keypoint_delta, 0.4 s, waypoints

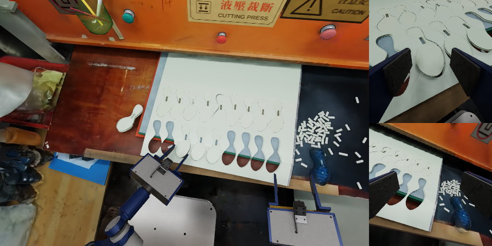R 284 602 -17, 14 34 93, 95 -33 -2, 86. L -65 697 72, 49 57 66, 81 0 -59, 52. Camera 776, -6 96 26, 100 6 0

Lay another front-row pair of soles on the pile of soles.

R500500500 L502519503497498504504499498
